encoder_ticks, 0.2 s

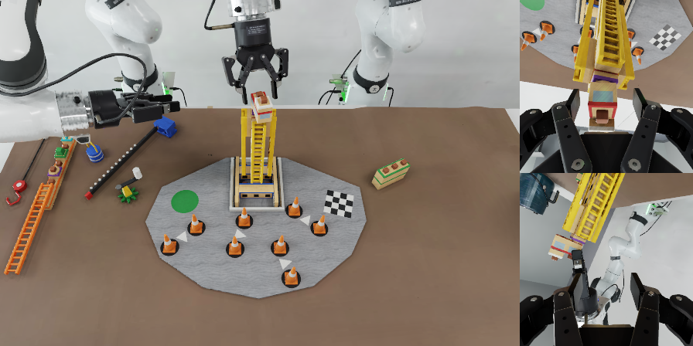R joints -31 6 25 -114 62 74 30, 454 -201 326, -38 90 -22, -81 -43 -40, 58. L joints -65 -3 7 -106 31 112 99, 441 -10 328, 48 13 -87, -27 96 -1, 66. Camera 1055 -45 890, -59 4 -81, 3 100 3
1690,2114,2333,756,2757,2888,2384,58,1313,2012,2127,842,2400,3325,3178,66

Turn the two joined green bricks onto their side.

1690,2114,2333,756,2757,2888,2384,59,1313,2027,2126,862,2406,3314,3180,65
